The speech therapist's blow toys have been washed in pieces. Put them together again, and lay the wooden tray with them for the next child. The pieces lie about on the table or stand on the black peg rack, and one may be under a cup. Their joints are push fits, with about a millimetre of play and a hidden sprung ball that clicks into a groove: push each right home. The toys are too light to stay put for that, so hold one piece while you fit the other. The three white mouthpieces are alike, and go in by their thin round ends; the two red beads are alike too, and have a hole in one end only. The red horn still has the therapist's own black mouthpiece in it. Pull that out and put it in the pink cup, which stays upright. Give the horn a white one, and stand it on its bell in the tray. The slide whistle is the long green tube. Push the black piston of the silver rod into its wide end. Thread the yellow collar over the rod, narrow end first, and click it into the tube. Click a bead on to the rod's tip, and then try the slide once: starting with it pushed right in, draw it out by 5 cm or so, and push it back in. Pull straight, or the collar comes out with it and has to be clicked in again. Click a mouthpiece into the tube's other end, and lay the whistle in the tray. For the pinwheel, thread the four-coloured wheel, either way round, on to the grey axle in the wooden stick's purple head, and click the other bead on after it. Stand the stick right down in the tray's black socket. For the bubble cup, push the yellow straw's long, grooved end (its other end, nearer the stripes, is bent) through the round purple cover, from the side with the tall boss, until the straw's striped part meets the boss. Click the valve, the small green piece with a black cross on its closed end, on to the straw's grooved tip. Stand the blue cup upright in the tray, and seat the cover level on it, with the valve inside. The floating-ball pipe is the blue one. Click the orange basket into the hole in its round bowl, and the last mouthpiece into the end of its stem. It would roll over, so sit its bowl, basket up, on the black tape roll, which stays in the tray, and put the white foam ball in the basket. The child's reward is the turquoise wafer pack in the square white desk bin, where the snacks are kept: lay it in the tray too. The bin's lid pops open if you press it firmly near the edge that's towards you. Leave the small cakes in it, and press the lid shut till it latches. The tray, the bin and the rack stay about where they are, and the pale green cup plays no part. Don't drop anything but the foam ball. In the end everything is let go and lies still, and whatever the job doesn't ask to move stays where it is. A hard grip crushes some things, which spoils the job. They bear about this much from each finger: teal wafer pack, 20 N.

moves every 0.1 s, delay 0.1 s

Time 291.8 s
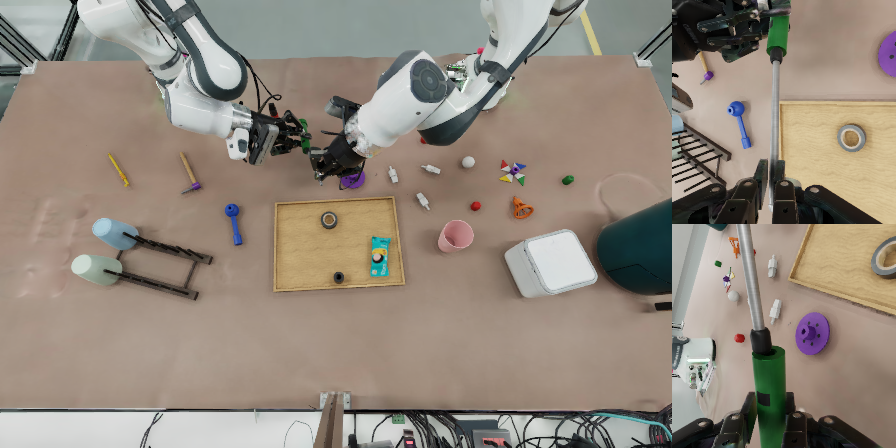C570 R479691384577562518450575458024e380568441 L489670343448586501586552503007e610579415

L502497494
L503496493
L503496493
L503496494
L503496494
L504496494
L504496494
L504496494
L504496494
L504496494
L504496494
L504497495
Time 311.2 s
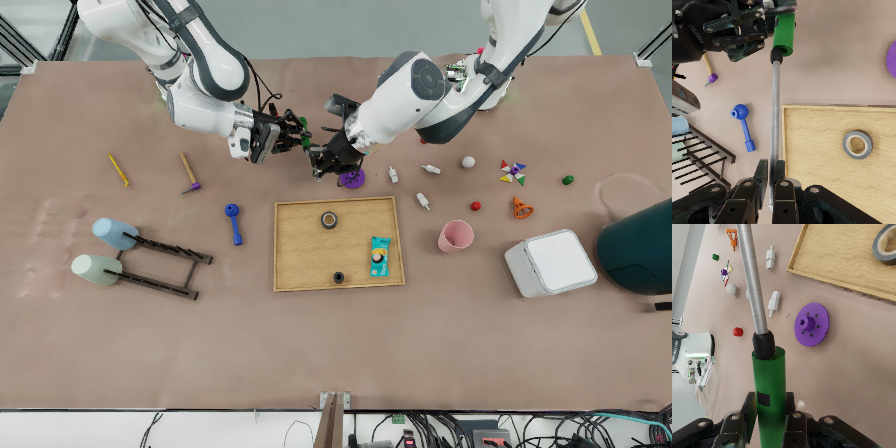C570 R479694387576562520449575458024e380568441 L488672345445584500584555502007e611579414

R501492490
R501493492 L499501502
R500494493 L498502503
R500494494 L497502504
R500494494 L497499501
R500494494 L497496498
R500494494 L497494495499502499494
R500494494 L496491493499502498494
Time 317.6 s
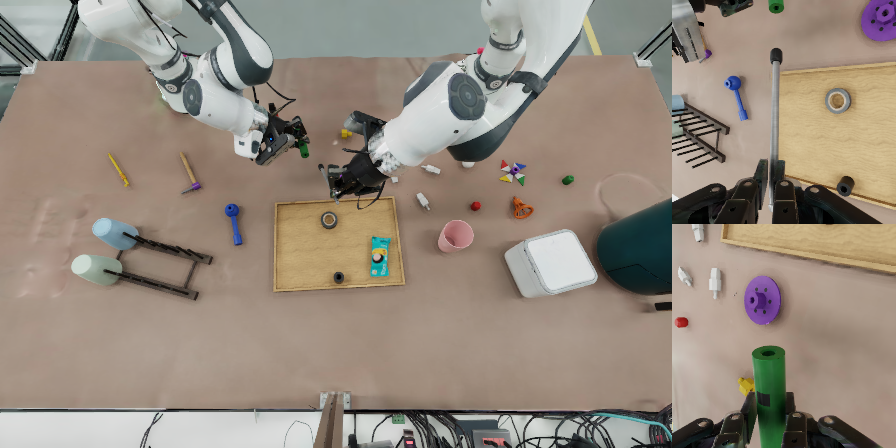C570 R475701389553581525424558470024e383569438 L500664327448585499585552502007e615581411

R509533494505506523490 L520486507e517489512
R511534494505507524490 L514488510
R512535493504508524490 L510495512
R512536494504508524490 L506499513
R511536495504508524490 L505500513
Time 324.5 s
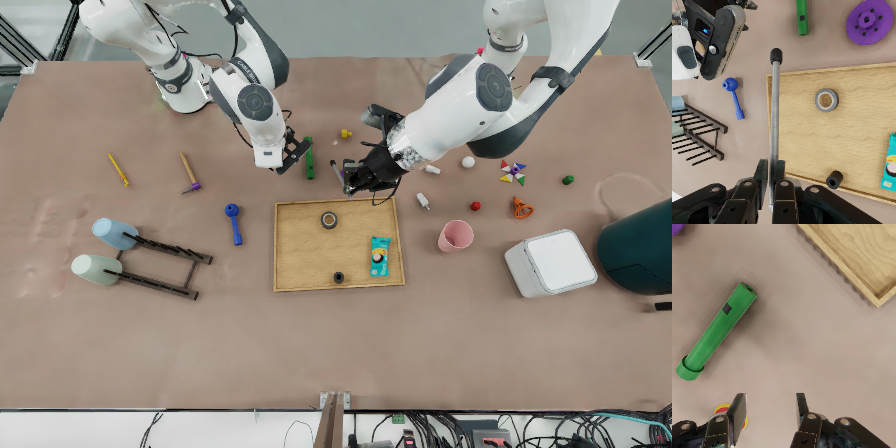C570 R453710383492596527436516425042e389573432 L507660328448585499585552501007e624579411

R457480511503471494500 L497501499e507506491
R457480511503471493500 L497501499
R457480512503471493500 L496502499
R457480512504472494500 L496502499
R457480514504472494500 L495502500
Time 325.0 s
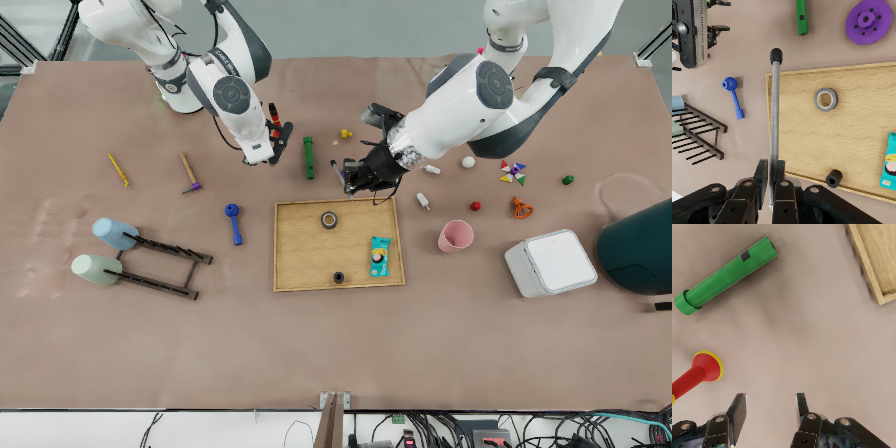C570 R441705384490596527466522409042e382569438 L507660328448585498585552501007e625579410

R458481516504472494500 L495502500
R463483522504471494500 L496502499
R468484528503471494500 L496502499
R484490531503471493500 L496502499
R498495531504471493500 L496502499
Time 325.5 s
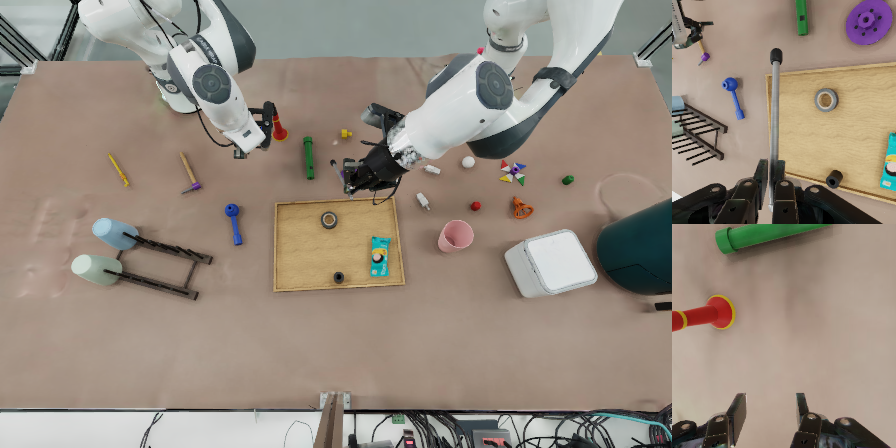C570 R431700388487595527500528404042e377566444 L507660328448585498585552501007e625580410

R511501528504471494500 L496502499
R521506524505471494500 L496501499
R525509518505471494500 L496500498
R528512512506471493500 L497499498
R531515506506471493500 L497497497
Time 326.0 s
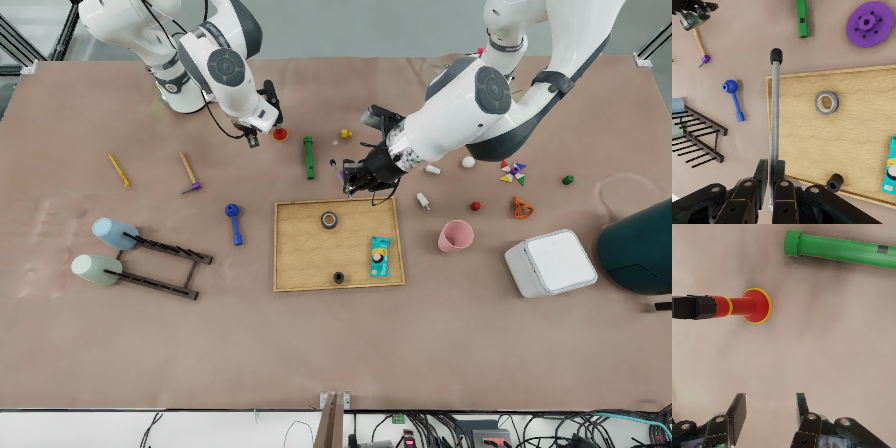C570 R436700395484595526535530411042e377566447 L506661329447585500585553501007e625580409

R533516503506472493500 L498496497
R534517501507472494500 L498495497
R534517501507471494500 L498495497
R534517501507471494500 L498496497
R534517501507471494500 L498496497
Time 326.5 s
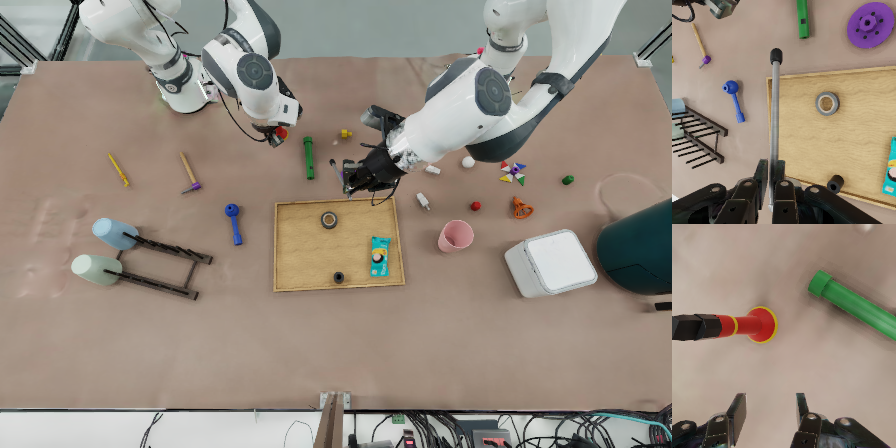C570 R447705397483595526564530430042e384569441 L506661329447585500585553501007e626581409

R534516501507471494500 L498497497
R535516501507471494500 L498497497
R535515501507471494500 L498498498
R534515502507471494500 L498498498
R534515502507471495500 L498498498
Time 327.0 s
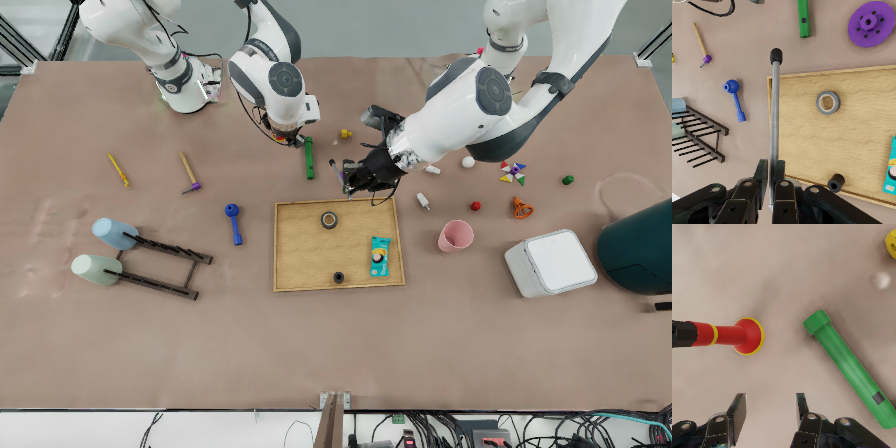C570 R459710397481595525586528458042e392573433 L506661328447585500585553501007e626581409

R533514502508472495500 L498498498
R524510502507479497500 L498498498
R520509503507481497500 L498498498
R517507502506482498500 L498499499
R516506503506482498500 L498499499e503502497
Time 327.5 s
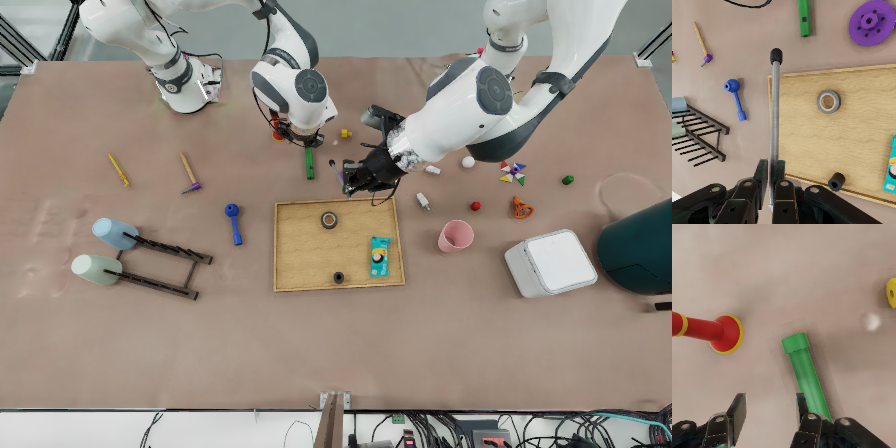C570 R470715397480595525596525484042e398579427 L506660328447585500585553501007e626581409

R513504504505485498500 L499500500e503502497
R512504504505487499500
R509503504505488499500
R509503503505489499500
R509503503505489499500
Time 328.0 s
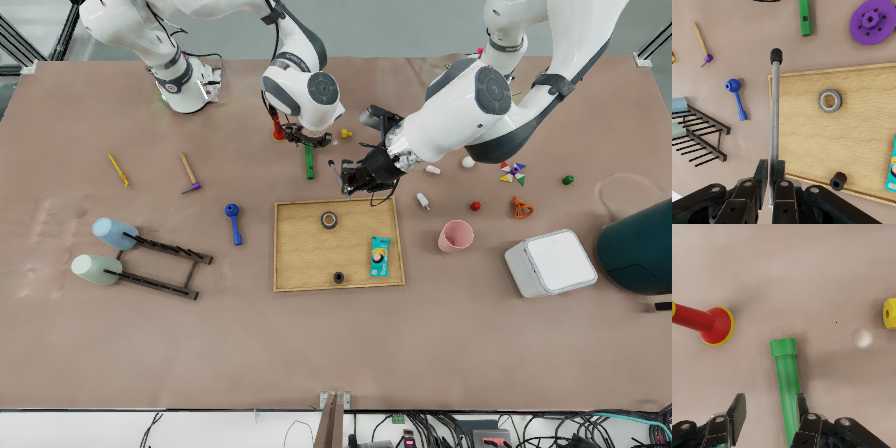C570 R474717397479595524597522499042e402582424 L505660328447584500584553501007e626581408

R508503503505489499500
R508503504505490499500
R505501504504492500500
R503500504503494500500
R500499504503495501500
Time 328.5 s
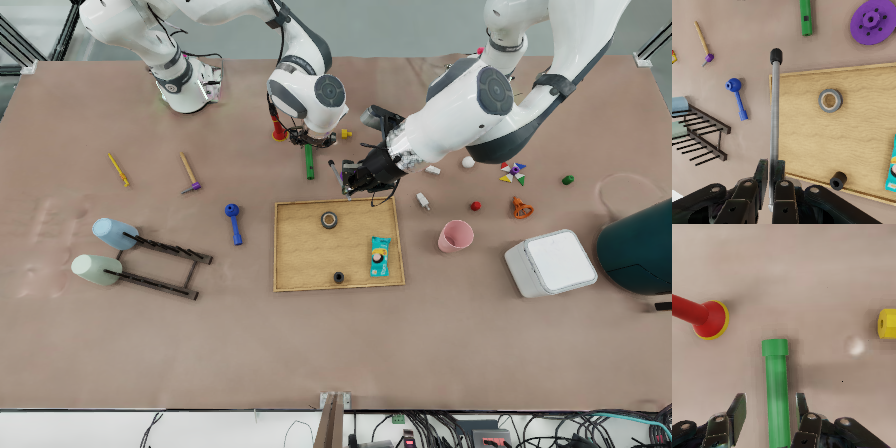C570 R478718397478595525598520507042e403584423 L506660328446584500584554501007e626581408

R499499504503496501500
R499498504503496501500
R499499504503496500500
R499499504503496500500
R499499504503497500500
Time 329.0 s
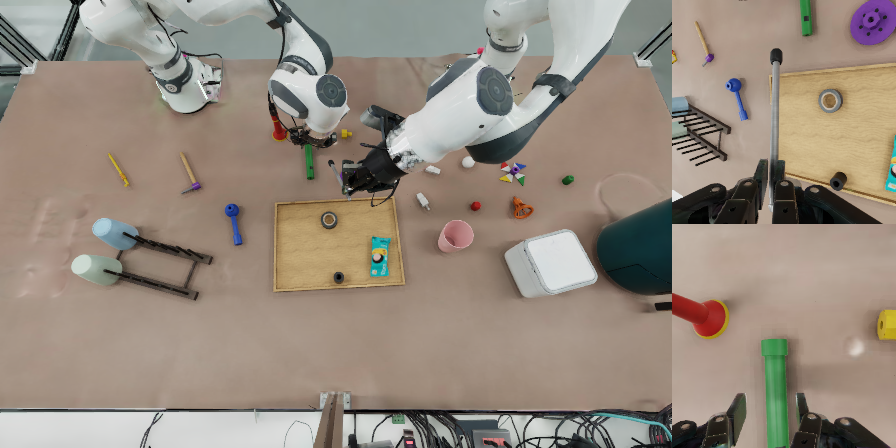C570 R478718397478594524598521508042e404584422 L506660328446584500584554501007e626581408

R499499504503497501500
R499499504503497501500
R499499504503497501500
R499499504503497500500
R499499504503497500500
R500499503502497500500
R500499503502498500500
R499499503502498500500
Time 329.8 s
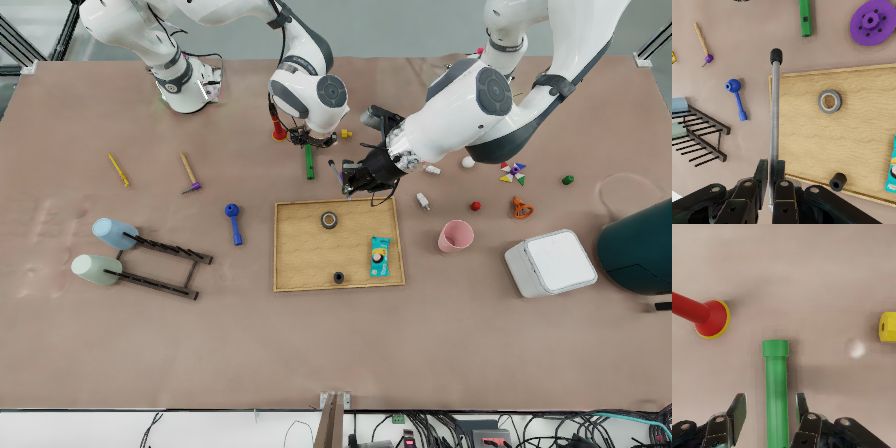C570 R478718397478594525597521509042e404584422 L506660328446584500584554501007e626581408

R499499503
R499499503
R499499503
R499499503
R500499502
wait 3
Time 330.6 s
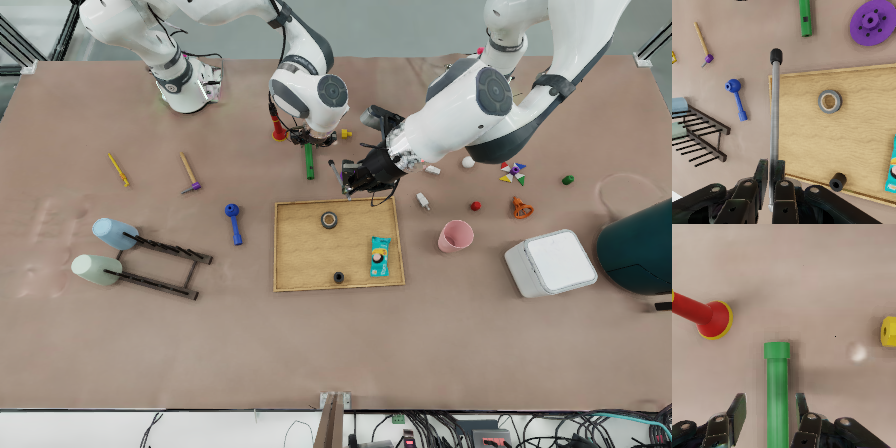C570 R477718397477594525597521511042e404584422 L506660328446584500584554501007e626581408

hold
R499509503
R497517505
R497517505
R497520505
R497520504
R497517503
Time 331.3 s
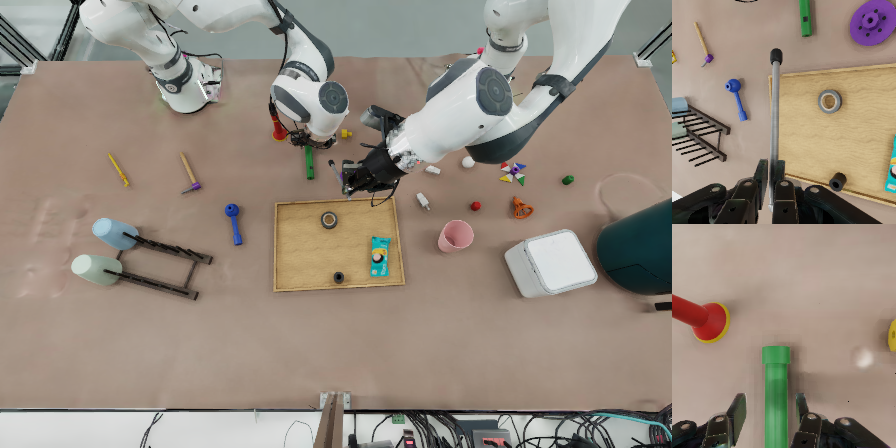C570 R477722399476593527597522512042e405586421 L506660328446584500584554501007e626581408

R496516503
R495514503
R495512502
R494511502
R494511502
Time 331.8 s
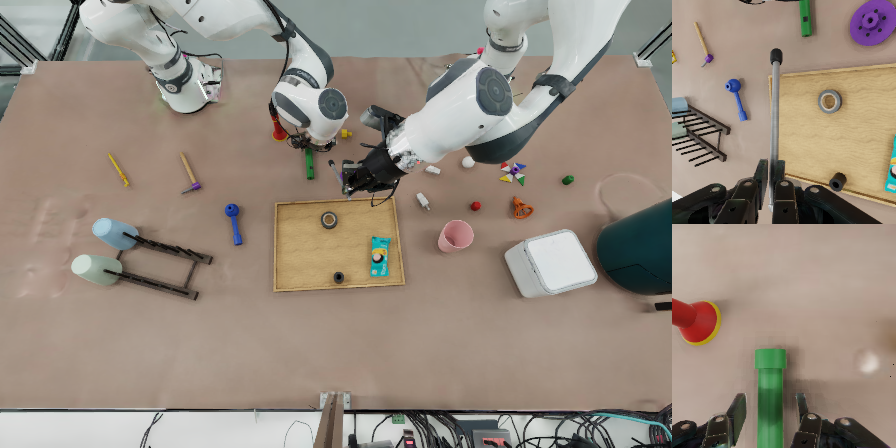C570 R477727400476593528597521512042e407588419 L506660328446584500584554501007e626581408

R494510502
R494510501
R495508501
R496506500
R496504499497501499500
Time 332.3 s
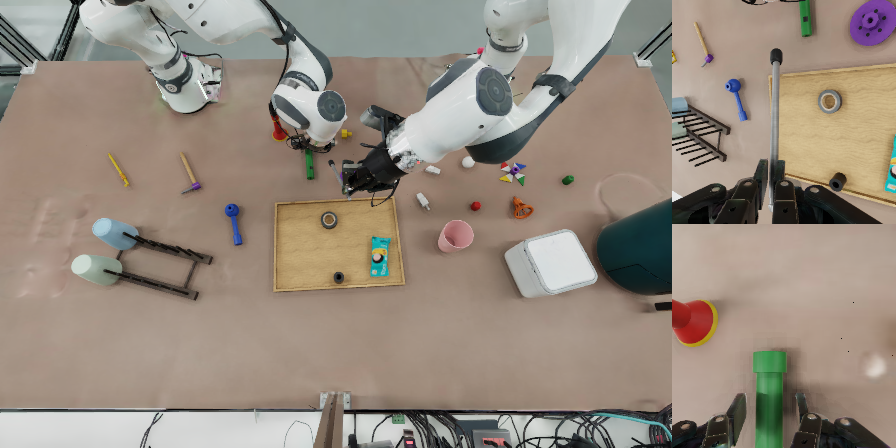C570 R476729401476593528597521512042e407589418 L506660328446584500584554501007e626581408

R496503499497501499500
R496502499497501499500
R496502499497501500500
R496502499497501500500
R496502499497501500500
R496502499497501500500
R496502499497501500500
R496502500
R496501500
R497500500
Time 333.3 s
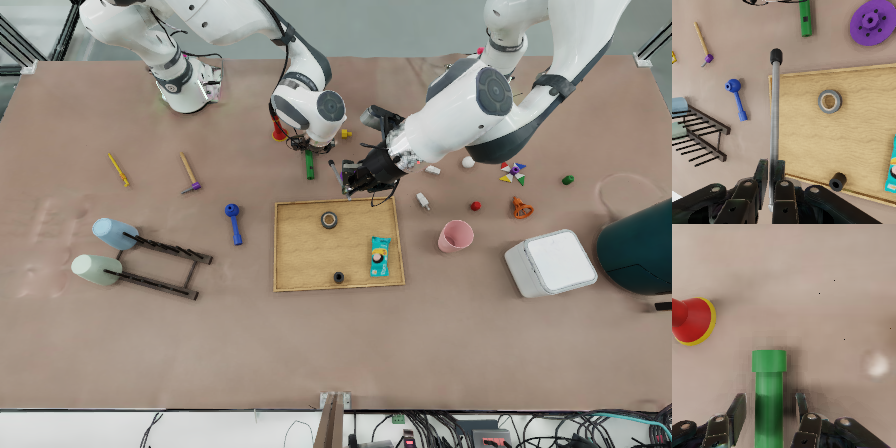C570 R476730401476593527597521512042e407589418 L506660328446584500584554501007e626581408

R498498500
R498497499
R498497499
R498497499
R498497499
R498497499
R498497500
R498497500
R498497500
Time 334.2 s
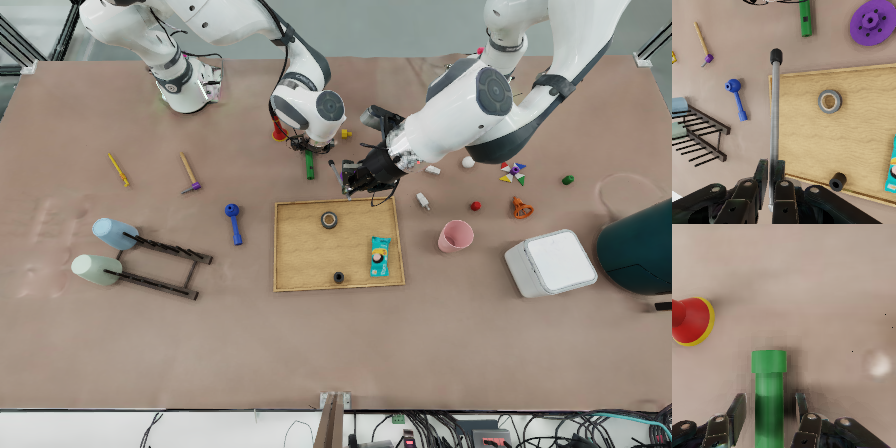C570 R475731401477594527597521511042e407589418 L506660328446584500584554501007e626581408

R498497500
R499498500
R499498499
hold
hold
R499499499500500500460
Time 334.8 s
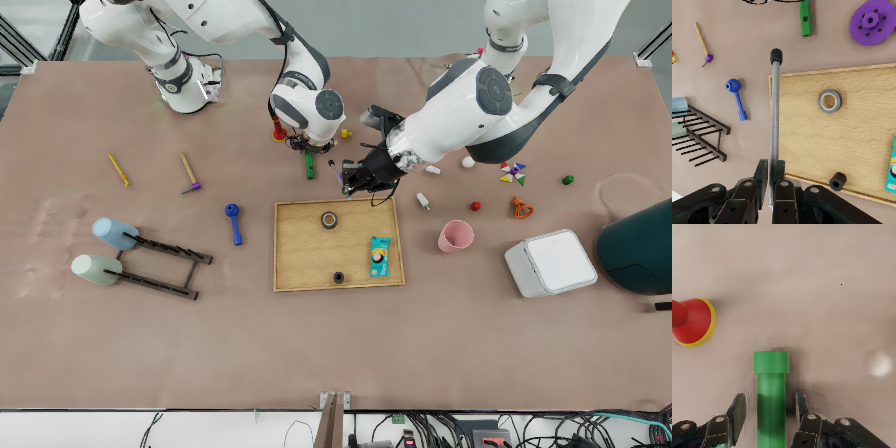C570 R475730401477594526597521511042e407589419 L506660328446584500584554501007e626581408

R499499499500500500460
R499499500500500500460
R500499500500500500474
R500499500500500500477
R500499500500500500477
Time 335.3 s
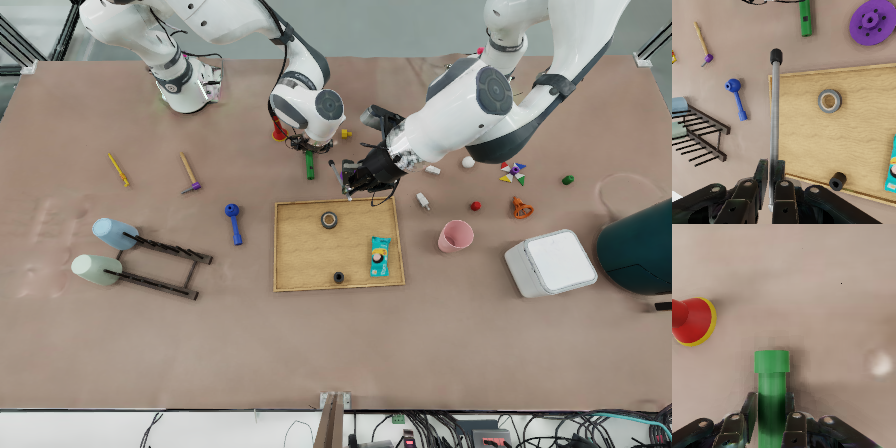C570 R475730401477594526597521511024e407588419 L506660328446584500584554501007e626581408

R500499500500500500477
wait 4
R500489500
R500479501
R498470495502505498490
R495463490504510497490
R492465484507516495490
R489469479509521493490
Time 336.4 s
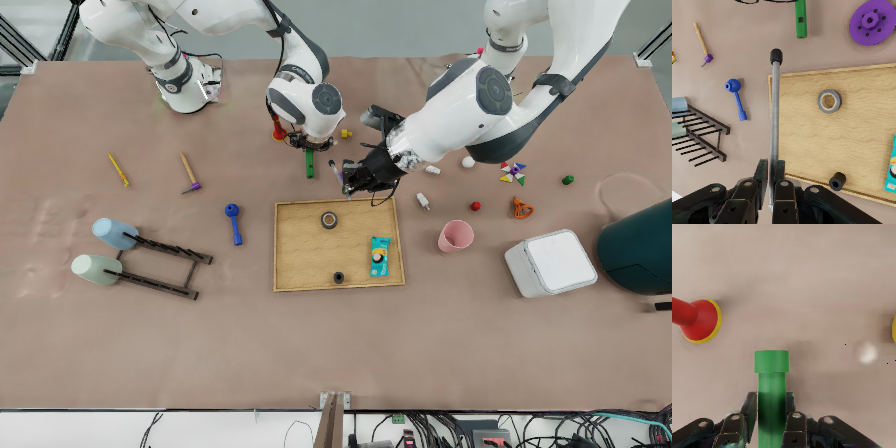C570 R476723398480594526598519506024e404585421 L506660328446584500584554501007e626581408

R489475476511523492490 L500499505500493497494
R489479476513523492490 L500498511501485493494
R492481476514522492490 L500497516501479491494
R494482476515522492490 L499496518499476489494
R496481476515522492490 L500495517498474488494
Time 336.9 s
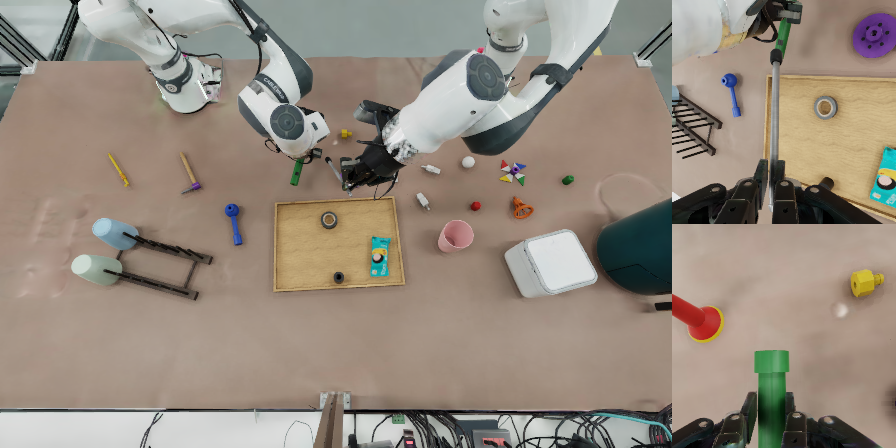C570 R471715387497592539597512478024e395581419 L506660331451587496586549514007e624578412

R498480474516522492490 L501495516497474488494
R500479472517521492490 L502494514496473490494
R501478470517521492490 L501494514496473491494
R503479469518521492490 L501495514496474492494
R504481468519521492490 L500495515496474493494
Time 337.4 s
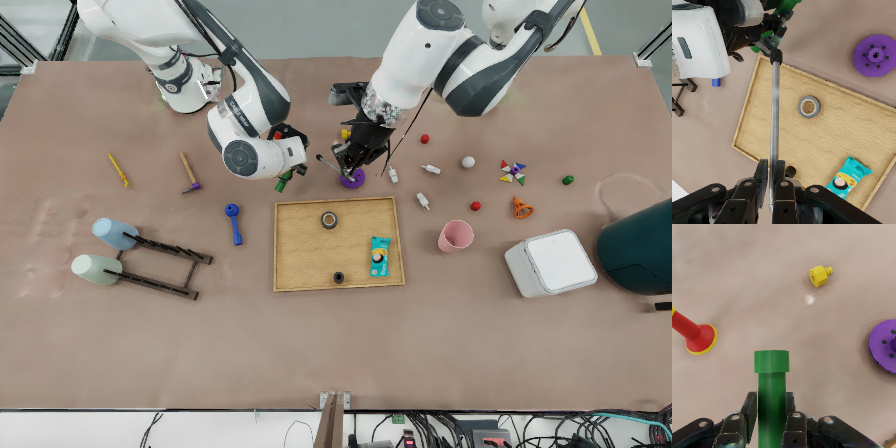C570 R467709377516585550587512452024e389581415 L506659338468593481583537542007e616572425

R505483467520521492490 L500496516496474494494
R506485465521521493490 L500496517496474494494
R507485464522521493490 L500496517495474495494
R507485463523520494490 L500496517494475495494
R507484462523520494490 L499496517493475495494
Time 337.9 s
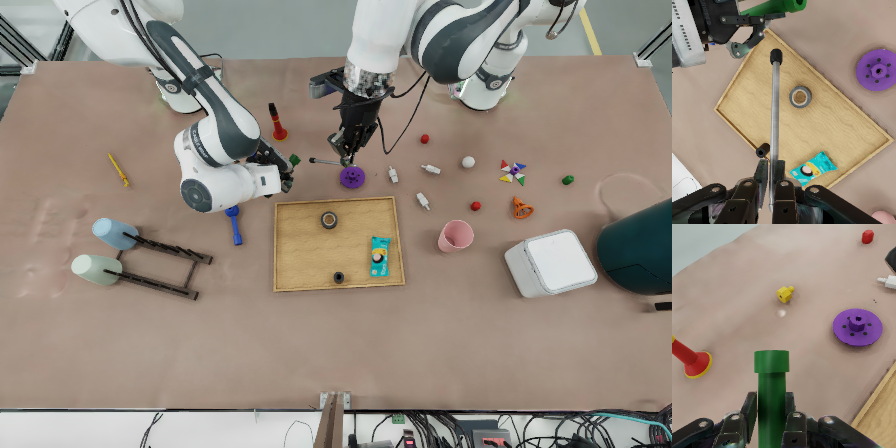C570 R463702367535573559573519434024e384584409 L506658345484593468567534566007e612570432

R507483461524519493490 L498496518493475496494
R506483461524518493490 L496496518492475497494
R505483461523517493490 L494495517492475497494
R506485463521515494490 L491495515491476498494
R506487467519513494490 L488496514491476499494
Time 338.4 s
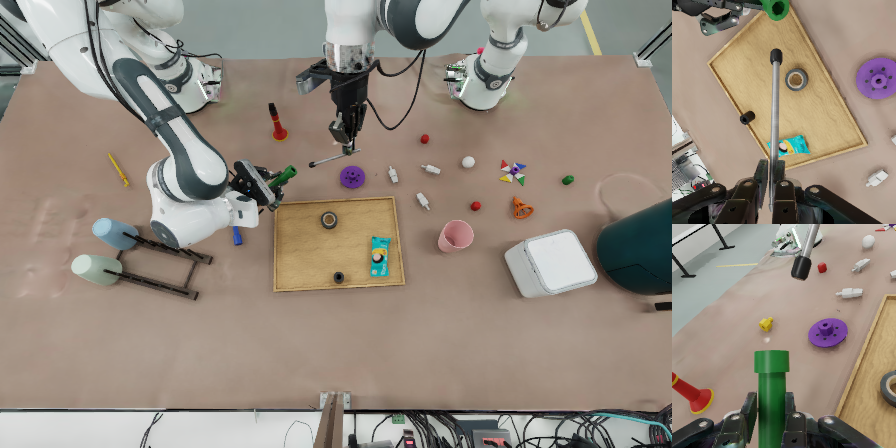C570 R461696356551556565556535425024e380591400 L508657352503590456544538581007e610570436

R508490476514508494490 L482502511492481500494
R509493483509505494490 L477508508495486500494
R510495488506503495490 L475514504499492501494
R510494490505502495490 L474518499502496501494
R509494491504501495490 L475519495503499501494
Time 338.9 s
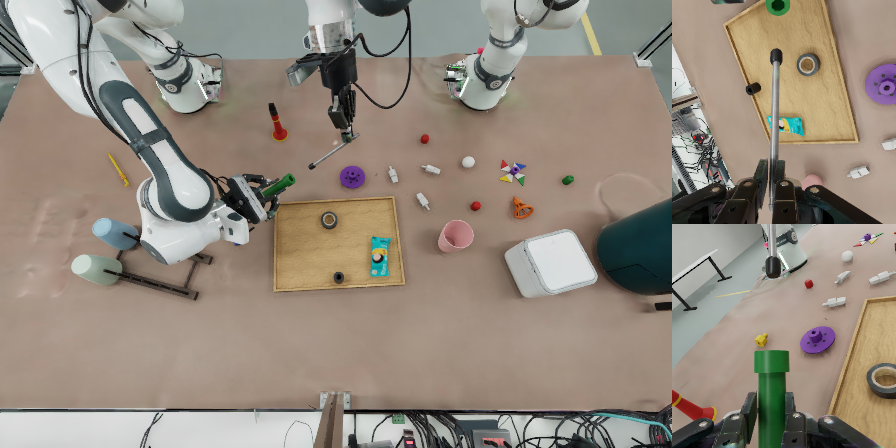C570 R461695351557549566550543425024e378595395 L507655358515584447525549584007e606571436

R509494491504501495490 L476519494503500500494
R509495491504501495490 L477517495503500500494
R509496492504501495490 L476516497503501500494
R509496492503501495490 L476516498503501500494
R509496492503501495490 L478514498503501500494
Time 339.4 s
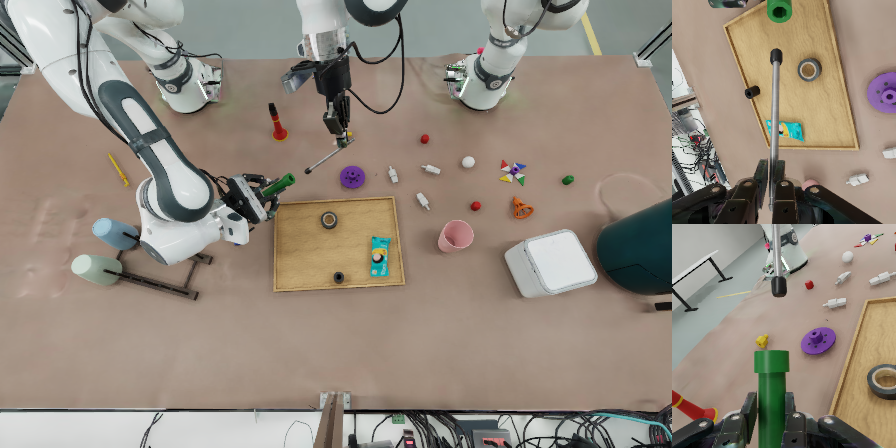C570 R461694351557549566551543425024e378595395 L504658356515584448524548584007e604572432

R509496492503501495490 L480513499503501500494
R509496492503501495490 L482512499
R509496492503501495490 L483511499
R508497492503501495490 L484510499
R506499493503501496490 L484510499
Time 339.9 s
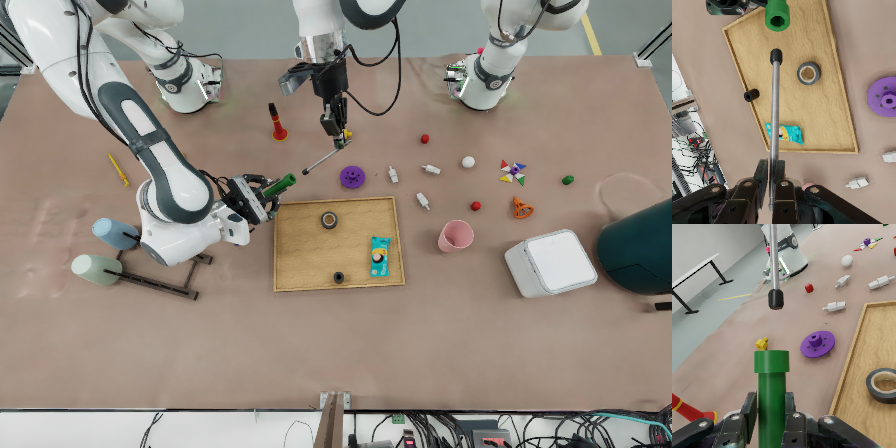C570 R462694350558547567551543425024e378596395 L503659356515584448524548585007e603573430

R503500495502501497490 L484511499
R501499497 L485511499
R500497498 L486511500
R500496499 L488511499
R500496499 L489510499
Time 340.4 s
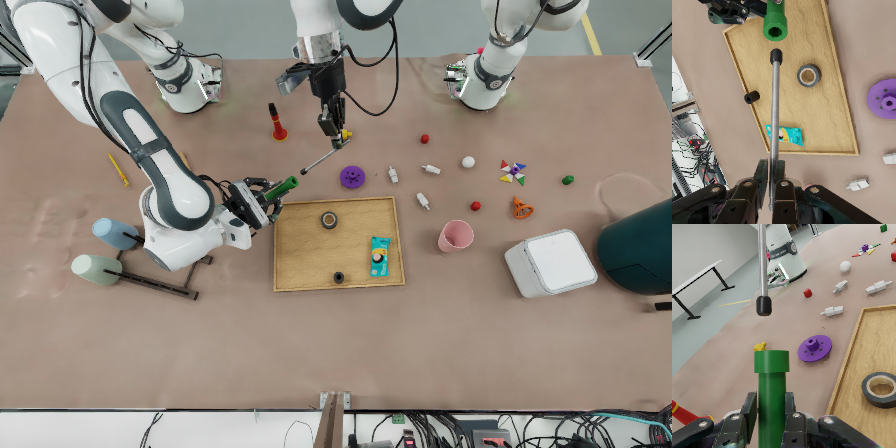C570 R463694349559545567551543426024e378599393 L502659356515584448524548585007e603574430

R499497500 L490509499
L490509499
L490509500
L490509500
L490509500
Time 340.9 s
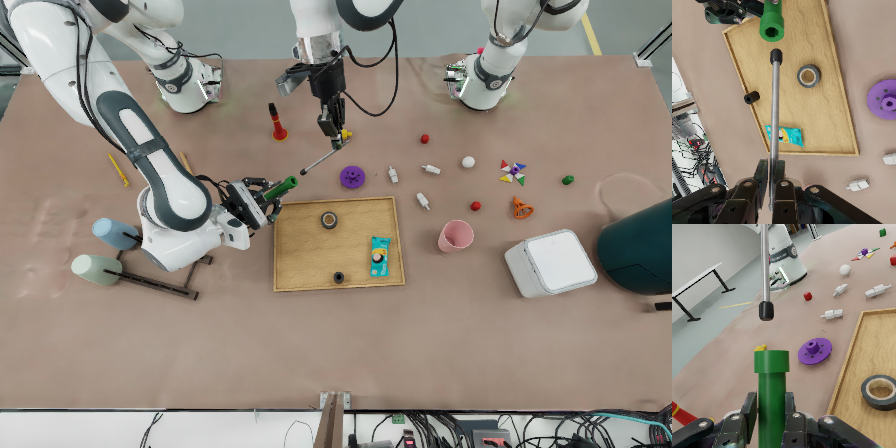C570 R463693348560544567552543426024e377599393 L502659356515584448524548585007e602574429

L490509500
L490509499
L491509499
L493507499
L495504499
L497502499
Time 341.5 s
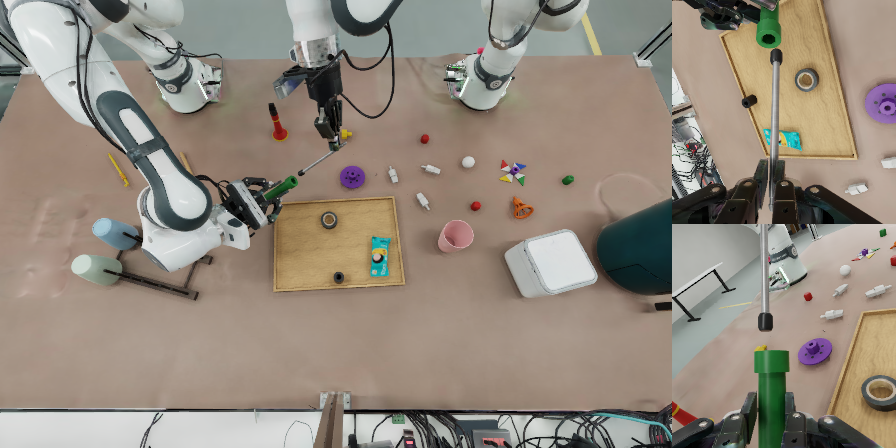C570 R463693348560544567552543426024e377599393 L500661356515585449525546585007e601575428

L497501500
L497501500
L498501500
L498501500
L498502500
L498502500
L498502500
L496503498
L495504496
L493505495
L492506494
L492506494
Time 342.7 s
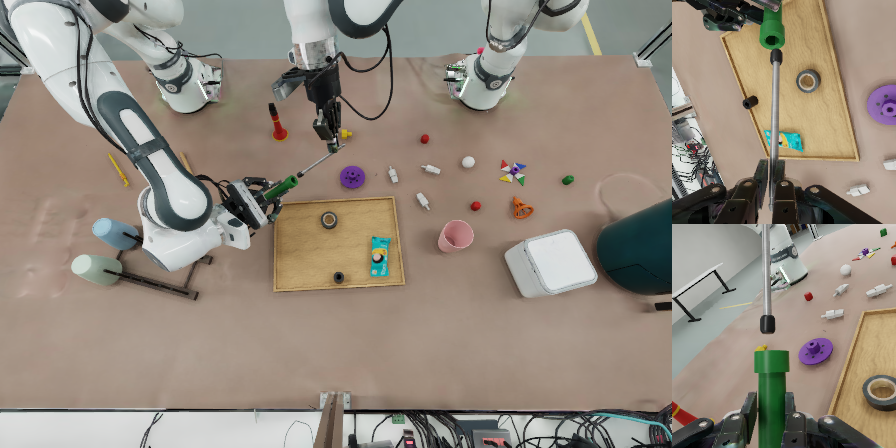C570 R463694349560543567552543426024e377599393 L499661355515585449525547585007e600576426

L492506494
L492506496
L493505497
L494504499
L494503499
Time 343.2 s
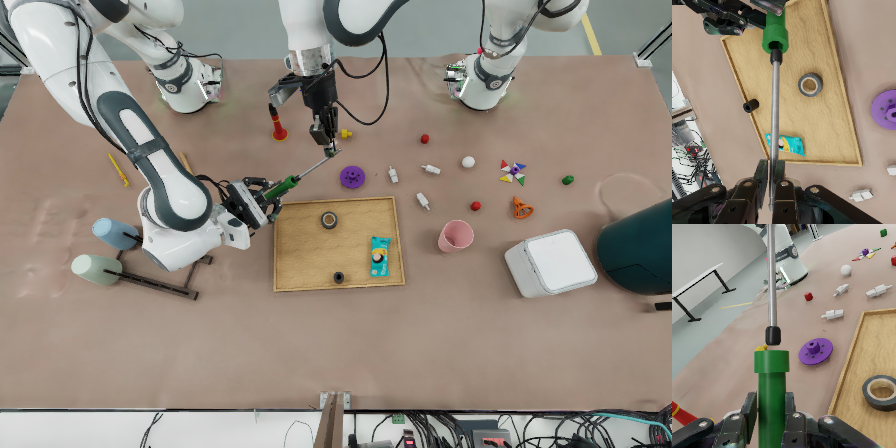C570 R463694349560543567552543426024e377599393 L497663353515585450525546585007e599578424

L496502500
L497501500
L497501500
L498500499
L498500499
L498500500
L498501500
L498501500
L498501500
L498501500
L498501500
hold
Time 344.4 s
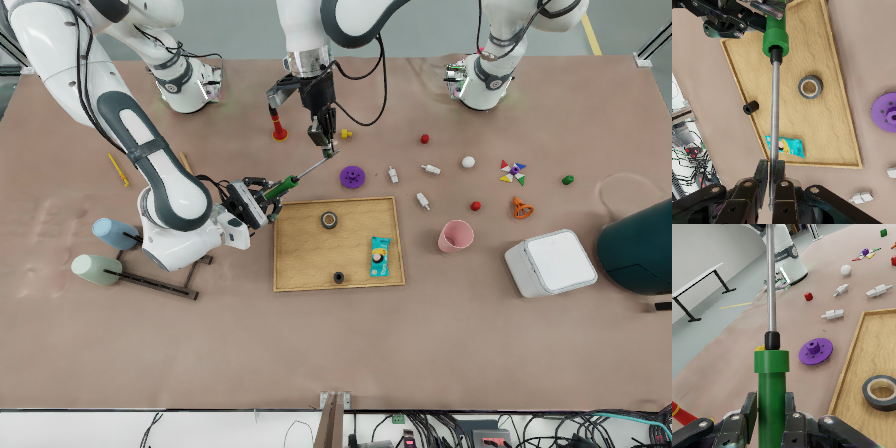C570 R463694349560543567552543426024e377599393 L496664353515585450525546585007e598578423

hold
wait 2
L499500500
L498501500
L496503499
L494506499
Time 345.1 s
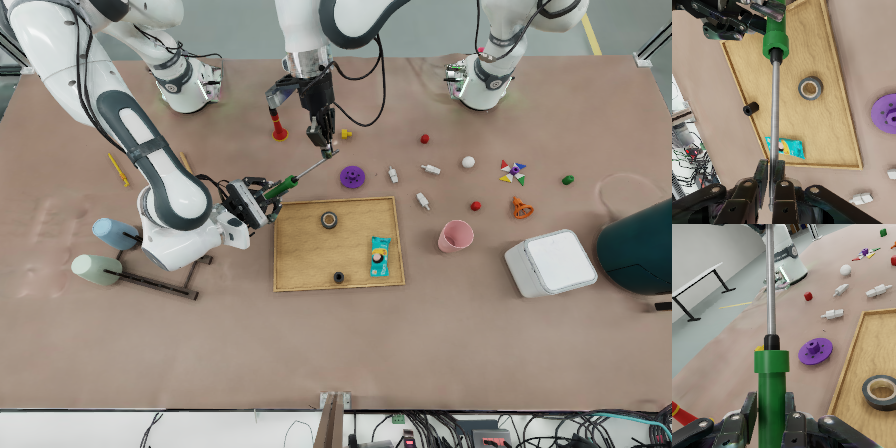C570 R463693349560544567552543426024e377598393 L496664353515585450525546585007e597579423

L495505499
L494506499
L494506499
L494505499
L493506499
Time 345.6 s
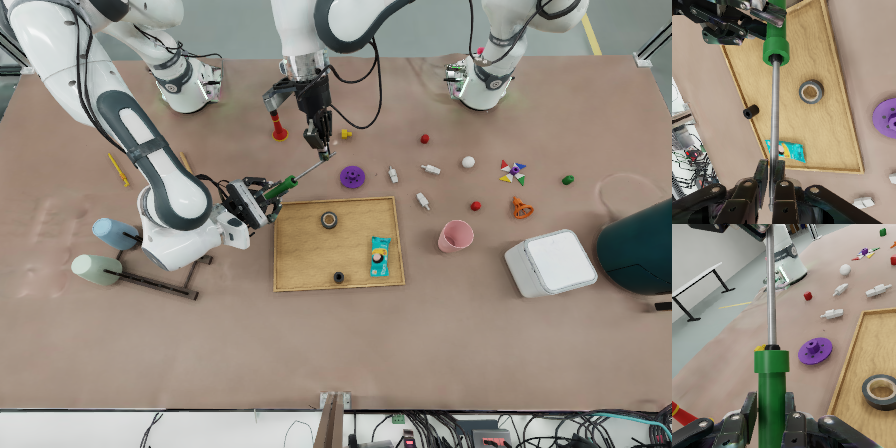C570 R463694349560544567551543426024e377598393 L494666353515585449525546585007e596580421

L492507499
R502498501 L491508499
R502498501 L491509499
R502498501 L491509499
R502498501 L492508499
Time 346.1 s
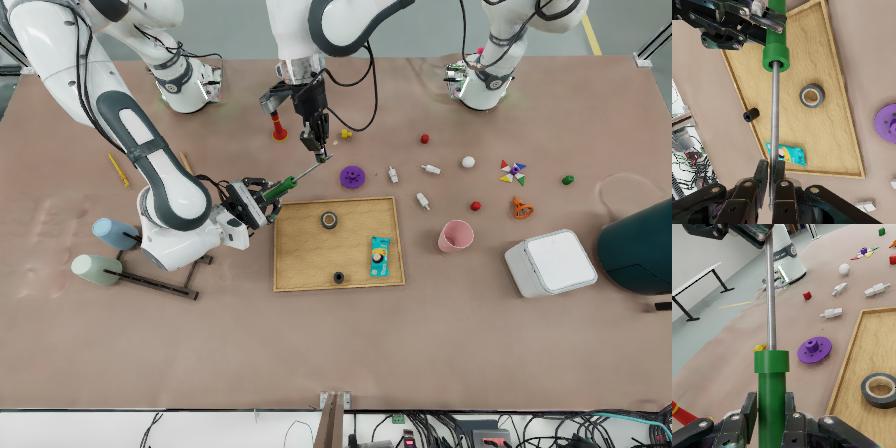C570 R463694348560544567551543425024e377598393 L492667352515585449525546585007e594582420

R502498501 L492508499
L492507498
L493506498
R498501499 L493506498
R498501499 L493506499
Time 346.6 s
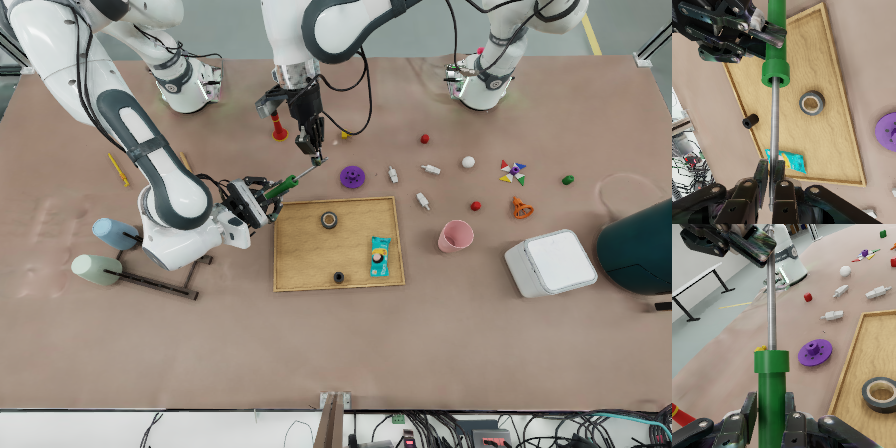C570 R464693349560544567552542426024e377598393 L489670352515585450525546585007e592585418

R498501499 L494505499
R498501499 L494505499
R498501499 L494506498
R498501499 L494505498
R498501499 L494506498
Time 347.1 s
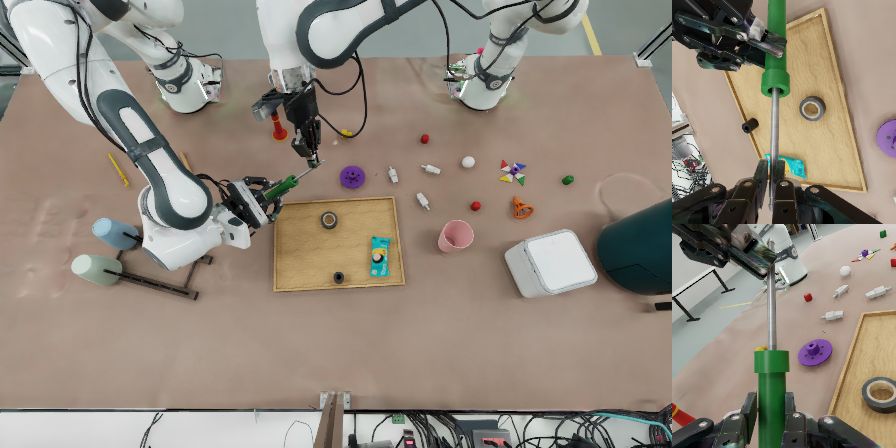C570 R464693349560544567552542426024e377598393 L486672351515585450525546585007e589587417

R498501499 L493506498
L494505499
L494506499
L494506499
L495506499
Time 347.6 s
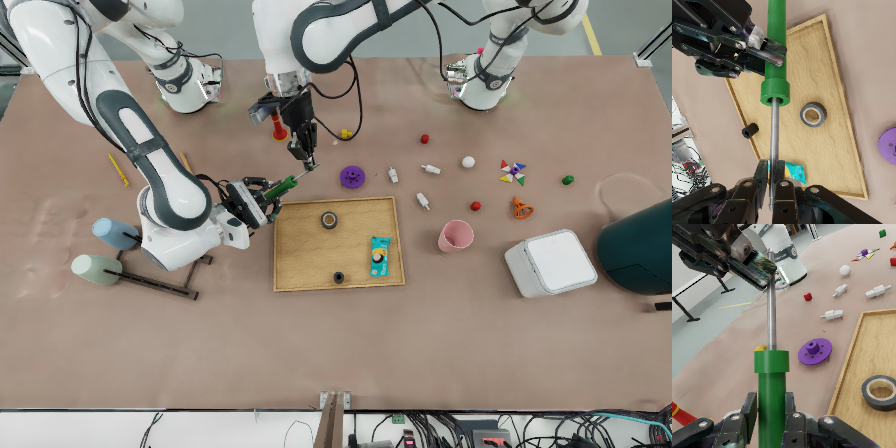C570 R463693349560544567552543426024e377598393 L484674351515585449525546585007e587589416

L494506498
L494506498
L494506498
L494506498
L494506498
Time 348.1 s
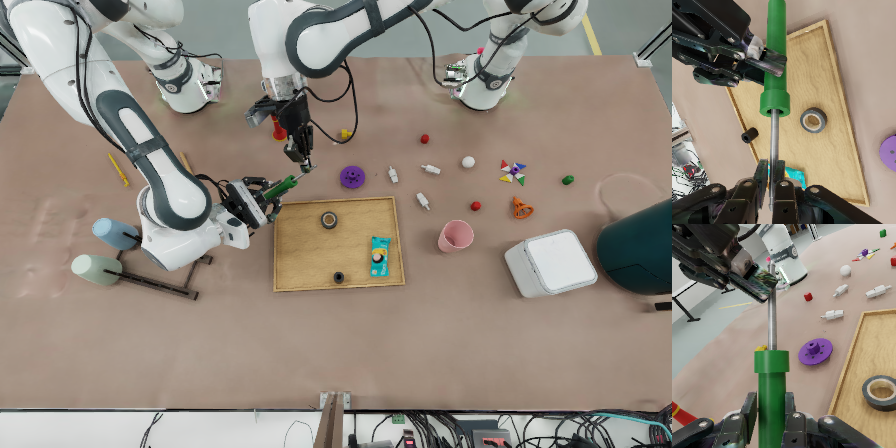C570 R463693349560544567552543426024e377598393 L481676350515585449525546585007e585591415

L495505498
L494506498
L494506498
L494505498
L494506498
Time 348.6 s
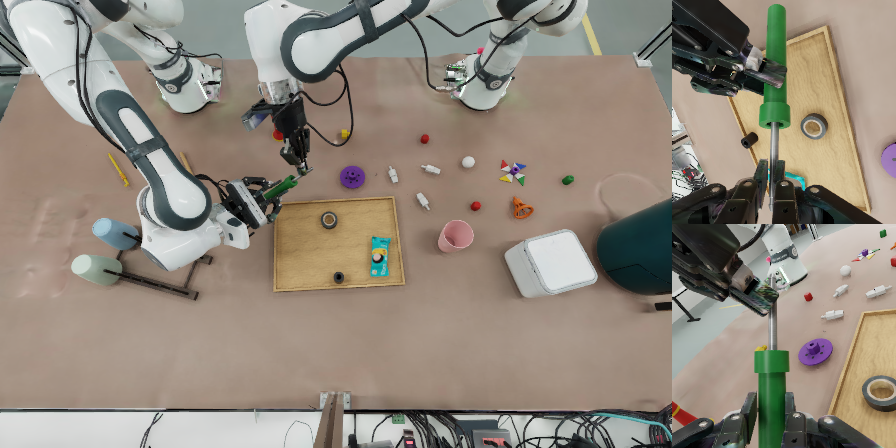C570 R463693349560544567552543426024e377598393 L479678350515585449525546585007e583594414

L494506498
L495505499
L494506499
L494506499
L494505499
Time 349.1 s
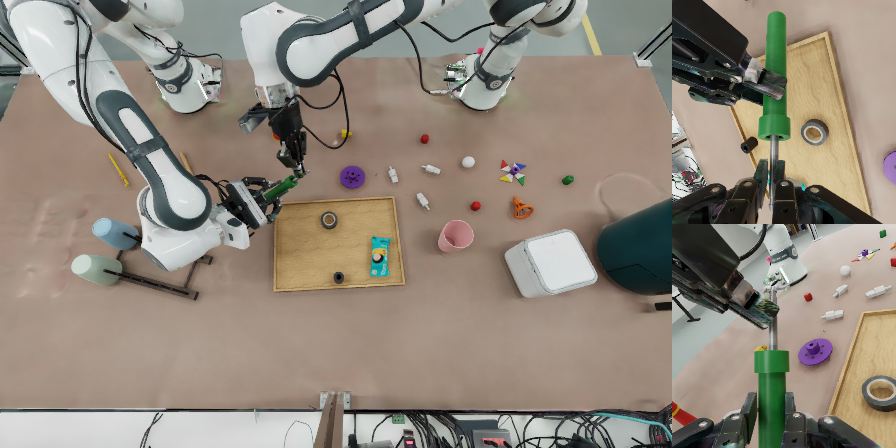C570 R463693348560544567552543426024e377598393 L477681349515585449525546585007e581597413

L494506499
L493506498
L494505499
L493505499
L493505499
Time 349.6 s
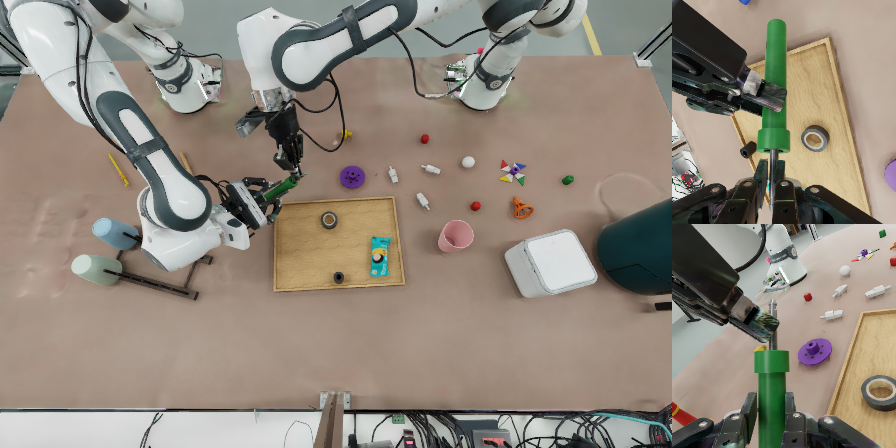C570 R463693348560543567552543426024e377599393 L474683349515585449525546585007e578599413

L494504499
L496503499
R502499501 L497503499
R503498501 L497502499
R503498501 L498502499
